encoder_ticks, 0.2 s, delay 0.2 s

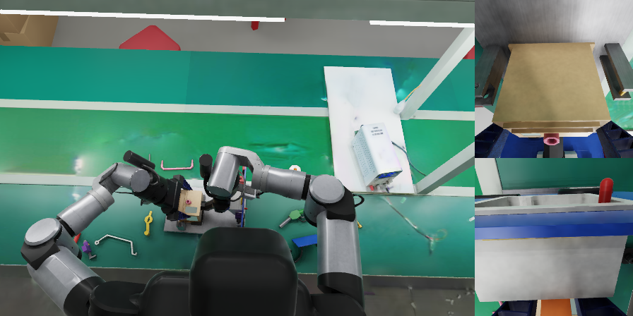R joints -86 -24 73 -82 -78 80 79, 356 40 137, 0 1 -100, -100 4 0, 37. L joints -44 61 -50 -89 99 60 -21, 362 151 88, -2 -50 -87, 100 -4 0, 90. Camera 30 -11 1227, 41 0 -91, 3 -100 1
1071,1774,2881,1114,1158,2958,2949,37,1550,2738,1479,1040,3175,2732,1813,90

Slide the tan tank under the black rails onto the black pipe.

1070,1776,2881,1117,1157,2960,2948,0,1550,2738,1479,1040,3175,2732,1813,55
